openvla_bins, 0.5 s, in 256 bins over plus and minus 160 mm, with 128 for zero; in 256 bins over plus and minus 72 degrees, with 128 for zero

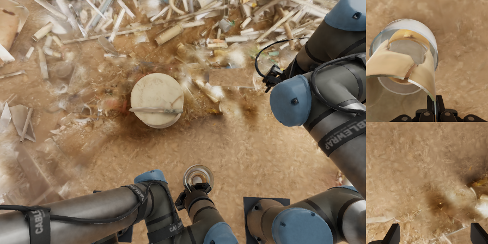R 306 -81 614, 2 35 94, -87 -46 19, 83. L 18 237 703, -20 -5 98, -86 48 -15, 5. Camera 906, -2 -34 -94

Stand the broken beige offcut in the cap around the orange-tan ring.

128 128 128 128 128 128 243 128 133 142 128 128 128 1
